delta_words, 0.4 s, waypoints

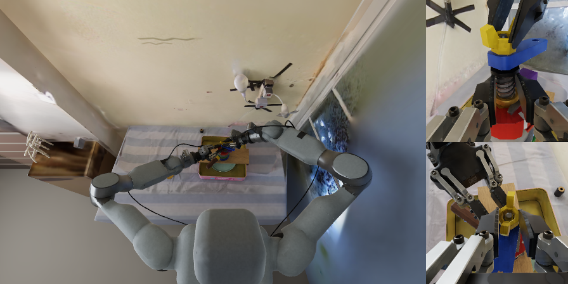R 47 1034 483, -70 70 13, 19 0 98, 23. L 42 1080 483, 89 17 42, 42 0 -91, 20. Camera 1293, -1 90 43, 100 1 0

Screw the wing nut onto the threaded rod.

R down 1 cw 4 close 15 L left 1 away 1 tipaway 0 close 15
